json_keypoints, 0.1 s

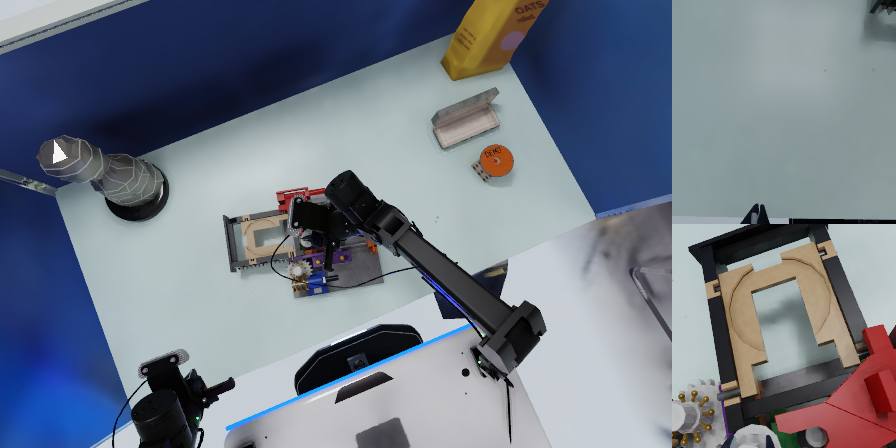R 403 -16 141, 16 67 -73, 86 -45 -22, 13. L 231 273 194, 47 0 -88, -1 -100 0, 0. Camera 284 -35 968, 14 -6 -99, -37 -93 0
{"right": {"points": [383.9, -96.4, 228.7, 389.4, -8.8, 145.1, 417.6, -23.7, 137.8]}, "left": {"points": [174.5, 273.5, 299.8, 230.5, 262.9, 193.8, 230.7, 282.9, 193.7]}}

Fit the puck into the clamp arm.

{"right": {"points": [384.6, -96.1, 225.8, 394.4, -12.6, 139.5, 411.7, -21.6, 135.1]}, "left": {"points": [174.4, 273.6, 299.8, 230.2, 263.1, 193.6, 230.4, 283.1, 193.6]}}
